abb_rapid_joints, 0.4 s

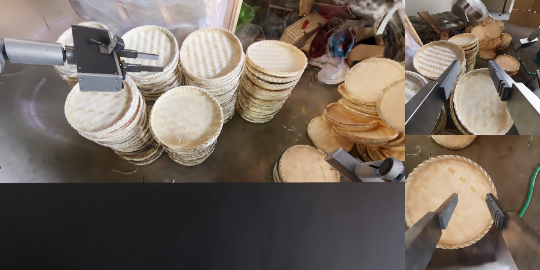R joints 87 -86 -62 -110 -3 90 21, 347 -518 252, 23 -26 -94, -75 -66 0, 39. L joints -121 -59 128 -127 -61 59 7, 531 117 620, 33 -85 -42, -93 -36 0, 38. Torso joints 138. Base. Camera 145 0 976, 45 0 -89, 0 -100 0
T_ROB_R: MoveAbsJ [86.7,-86.1,-62.2,-110.4,-2.5,90.4,21.5], vmax, fine, tool0;
T_ROB_R: g_MoveTo 39.0;
T_ROB_L: MoveAbsJ [-121.3,-59.3,127.7,-127.4,-60.7,59.2,7.0], vmax, fine, tool0;
T_ROB_L: g_MoveTo 38.1;
Set_torso [138.0];
Set_base [0.0,0.0,0.0];

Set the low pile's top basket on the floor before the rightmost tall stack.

T_ROB_R: MoveAbsJ [86.6,-86.1,-62.2,-110.2,-2.5,90.6,21.5], vmax, fine, tool0;
T_ROB_R: g_MoveTo 37.9;
T_ROB_L: MoveAbsJ [-121.2,-59.3,127.6,-127.4,-60.7,59.3,7.1], vmax, fine, tool0;
Set_torso [133.1];
